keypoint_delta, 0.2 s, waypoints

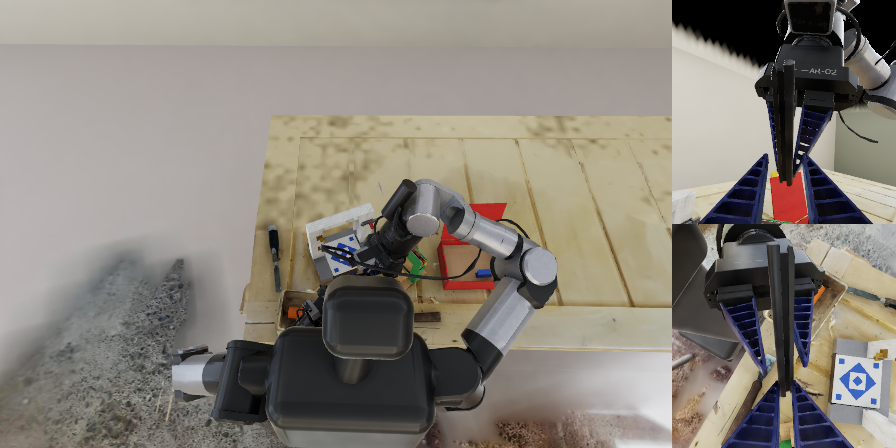R 64 931 403, -44 88 -19, -50 -5 87, 12. L 41 927 389, 61 -55 56, 62 -11 -78, 30. Camera 1269, -1 86 51, 100 2 0

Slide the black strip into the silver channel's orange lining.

R500500500494499510506501490 L502498502480501523518495475
